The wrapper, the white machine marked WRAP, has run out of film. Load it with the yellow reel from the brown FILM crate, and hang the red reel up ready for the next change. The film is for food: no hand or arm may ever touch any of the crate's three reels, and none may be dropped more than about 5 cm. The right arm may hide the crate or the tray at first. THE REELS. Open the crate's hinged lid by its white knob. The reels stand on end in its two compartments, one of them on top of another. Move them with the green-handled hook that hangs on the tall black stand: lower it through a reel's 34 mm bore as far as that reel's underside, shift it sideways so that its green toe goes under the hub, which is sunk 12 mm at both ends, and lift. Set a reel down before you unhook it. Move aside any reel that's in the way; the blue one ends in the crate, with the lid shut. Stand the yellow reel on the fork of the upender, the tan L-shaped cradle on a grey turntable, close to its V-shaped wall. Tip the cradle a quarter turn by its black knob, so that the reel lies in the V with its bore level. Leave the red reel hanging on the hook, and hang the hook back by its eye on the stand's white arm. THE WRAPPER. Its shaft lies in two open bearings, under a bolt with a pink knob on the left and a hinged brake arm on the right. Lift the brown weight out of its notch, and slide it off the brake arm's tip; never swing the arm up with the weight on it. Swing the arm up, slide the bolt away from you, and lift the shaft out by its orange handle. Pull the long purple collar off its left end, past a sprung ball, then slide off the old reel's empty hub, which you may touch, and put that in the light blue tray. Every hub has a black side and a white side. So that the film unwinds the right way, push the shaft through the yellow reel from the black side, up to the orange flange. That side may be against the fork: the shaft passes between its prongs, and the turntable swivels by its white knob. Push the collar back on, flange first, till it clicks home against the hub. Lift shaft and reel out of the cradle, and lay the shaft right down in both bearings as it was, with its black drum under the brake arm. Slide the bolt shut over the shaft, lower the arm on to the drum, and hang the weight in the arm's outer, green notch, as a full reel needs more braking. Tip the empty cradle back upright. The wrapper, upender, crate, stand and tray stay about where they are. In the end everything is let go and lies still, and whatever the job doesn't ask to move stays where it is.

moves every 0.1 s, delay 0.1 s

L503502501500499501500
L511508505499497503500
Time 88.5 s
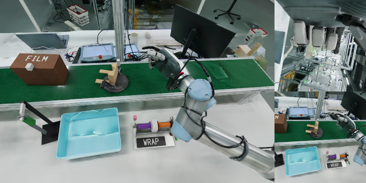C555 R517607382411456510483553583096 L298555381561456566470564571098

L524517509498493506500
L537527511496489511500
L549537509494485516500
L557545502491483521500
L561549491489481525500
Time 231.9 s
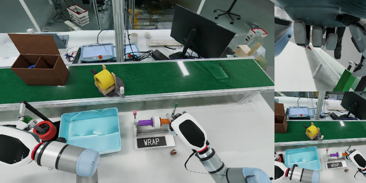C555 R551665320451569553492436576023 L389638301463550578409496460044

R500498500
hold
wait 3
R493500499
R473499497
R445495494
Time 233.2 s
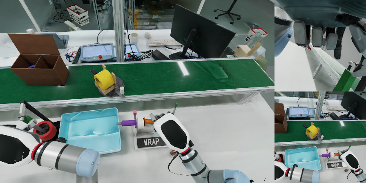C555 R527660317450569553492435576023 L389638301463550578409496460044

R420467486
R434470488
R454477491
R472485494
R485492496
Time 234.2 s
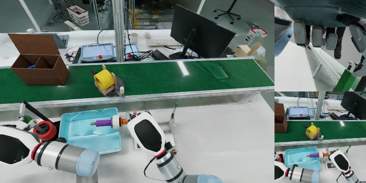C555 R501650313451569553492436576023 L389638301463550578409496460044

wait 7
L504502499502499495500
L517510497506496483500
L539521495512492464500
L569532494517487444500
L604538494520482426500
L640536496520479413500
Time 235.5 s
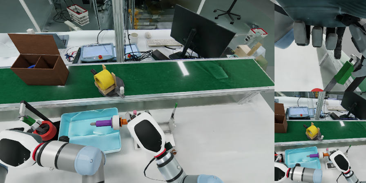C555 R501650313451569553492436576023 L397643300472552581413522456044

L620526498514483430500
L640513501511483428500
L604504502507489449500
L618492503506489445500
L618482503504491447500
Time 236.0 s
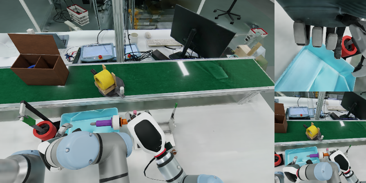C555 R501650313451569553492436576023 L434650299496551586462579452044

L605479503503492454500
L578481502502495467500
L549486502501497479500
L527491501500498489500
L513495501500499494500
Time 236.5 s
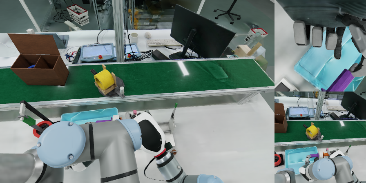C555 R501650313451569553492436576023 L461646300510547588501588453044

L506497501
L503498501
hold
hold
hold
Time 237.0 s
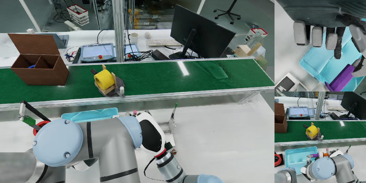C555 R501650313451569553492436576023 L463645300511546588505588453044

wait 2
L500504505
L500507510
L501510515
L502512518
L502513519
L502514520
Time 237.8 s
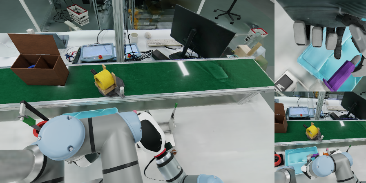C555 R501650313451569553492436576023 L464646303511546588505588453044

L501511515
L501509512
L500507509
L500505505
L500504503
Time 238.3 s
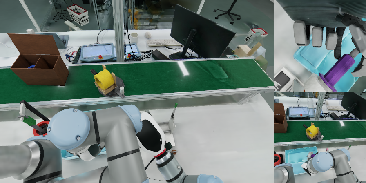C555 R501650313451569553492436576023 L465649308511546588505588453044

L500503502500500500460
L499502501500500500460
L499502500500500500477
L499501500500500501477
L499501500500500501477
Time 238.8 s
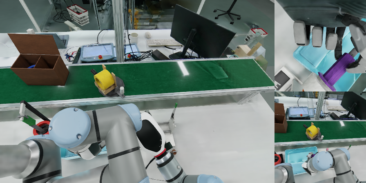C555 R501650313451569553492436576023 L465650308512546588505588453027

L498500499
L496500499
L490500498
L485500498
L480500497
L477500497
L475499497
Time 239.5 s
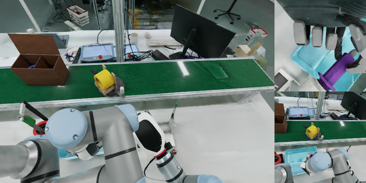C555 R501650313450569553492436576023 L462650308511546588505588453027

L475499497
L475499497
L475499497
L475499497
L475499497
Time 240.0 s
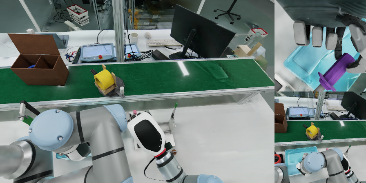C555 R501650313451569553492436576023 L454650307511546588505588453027

L475499497
L475499497
L474499498
L475499498
L475499498
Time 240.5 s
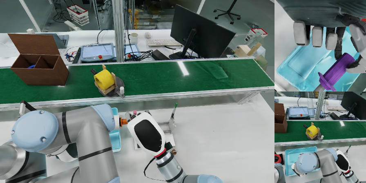C555 R501650313451569553492436576023 L447650307511546588505588453027

L475499497
L475499497
L475500497
L475500497
L476500497
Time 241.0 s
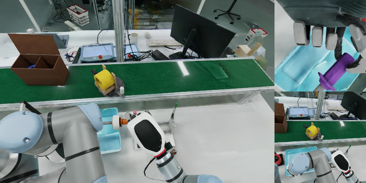C555 R501650313451569553492436576023 L440650306511546588505588453027

L478499498
L482499498
L481493498
L480487498
L480480505
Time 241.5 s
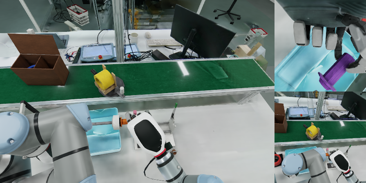C555 R501650313451569553492436576023 L433650306511546588505588453027

L480474512
L486478512
L491484510
L496490506
L498494503
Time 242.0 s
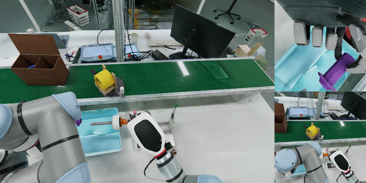C555 R501650313451569553492436576023 L428644308511546588505588453027

L499497501
L500498500
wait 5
R496503500
R485509501499499498490
R470517502497498495490
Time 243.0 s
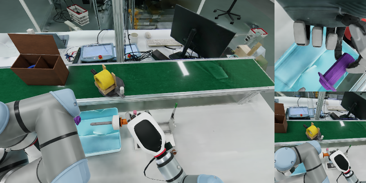C555 R501650313450569553492436576023 L428643309511546588505588453027

R453524503495497492490
R439528505493496490490
R430527506492496488490
R428522506491496487490
R432516506490497487490
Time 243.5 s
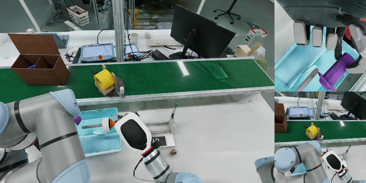C555 R487657314454575548484441579023 L428643308511546588505588453027

R442509506491498488490
R456504505493499491490
R472501504495500494490
R484500503497500496490
R492500502
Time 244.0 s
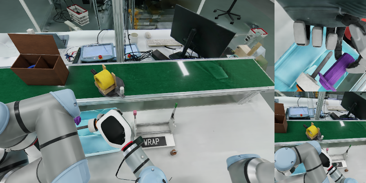C555 R471660315462583540477449583023 L428643308511546588505588453027

R496500502
R498500502
R499500501
hold
hold
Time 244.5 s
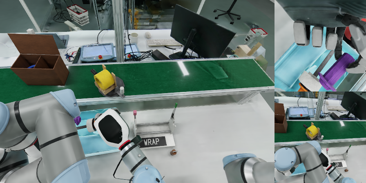C555 R469660315463584539476451584023 L428643308511546588505588453027

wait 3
R500506500
R500512500500501499490
R500517500501501498490
R500520500
R499523498501500497490
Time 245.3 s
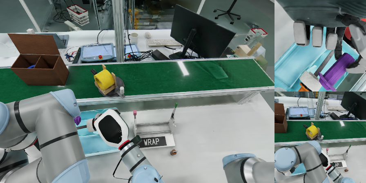C555 R469662316464585540476451584023 L428643308511546588505588453027

R499524498500500497490
R499526498500500497490
R499525498500500497490
R498524498501500495490
R496524497501500493490
